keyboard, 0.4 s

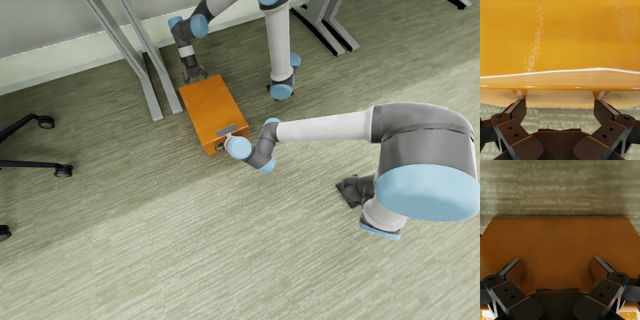R -248 682 716, 22 86 -47, 90 1 43, 85. L -66 691 341, -24 84 49, 90 -1 44, 85. Camera 797, 0 94 33, 100 0 0

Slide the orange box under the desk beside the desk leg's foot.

R> a10 w21 x1 L> a10 w22 j1 x1
